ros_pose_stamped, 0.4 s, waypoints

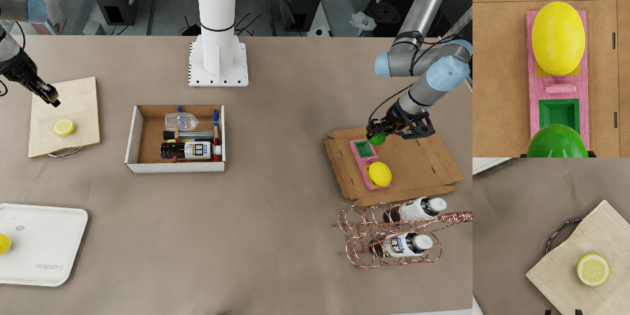R 360 -508 204, 0 0 -100, -51 -86 0, 26. L 450 562 97, 0 0 -100, 9 -100 0, 59. Camera 855 -9 799, -43 7 -90, 6 100 5
right_pose: {position: {x: 0.3601, y: -0.5075, z: 0.2036}, orientation: {x: 0.965, y: -0.263, z: 0.000, w: 0.001}}
right_gripper: {position: 0.0265}
left_pose: {position: {x: 0.4495, y: 0.5618, z: 0.0966}, orientation: {x: -0.999, y: -0.045, z: 0.000, w: 0.002}}
left_gripper: {position: 0.0590}

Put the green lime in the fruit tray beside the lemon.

right_pose: {position: {x: 0.3601, y: -0.5075, z: 0.2036}, orientation: {x: 0.965, y: -0.261, z: 0.003, w: 0.002}}
right_gripper: {position: 0.0262}
left_pose: {position: {x: 0.4602, y: 0.5557, z: 0.0455}, orientation: {x: -0.999, y: -0.049, z: 0.001, w: 0.002}}
left_gripper: {position: 0.0192}
